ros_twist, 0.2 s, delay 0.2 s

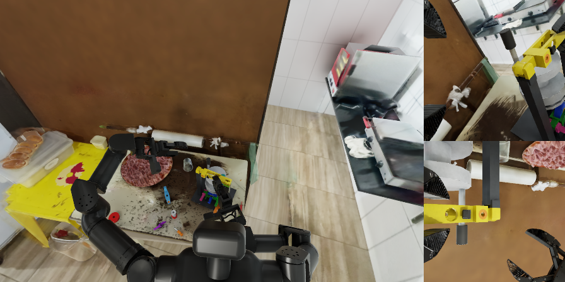R 457 15 282, 92 40 -1, 1 0 100, 39. L 589 200 364, 45 -71 -55, 8 64 -77, 86. Camera -121 26 1207, 68 1 -73, 4 -100 2

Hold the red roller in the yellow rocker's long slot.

right_twist: {linear: {x: -0.010, y: -0.008, z: 0.003}, angular: {x: 0.00, y: 0.00, z: 0.00}}
right_gripper: {position: 0.039}
left_twist: {linear: {x: 0.000, y: 0.000, z: 0.000}, angular: {x: 0.00, y: 0.00, z: 0.00}}
left_gripper: {position: 0.086}
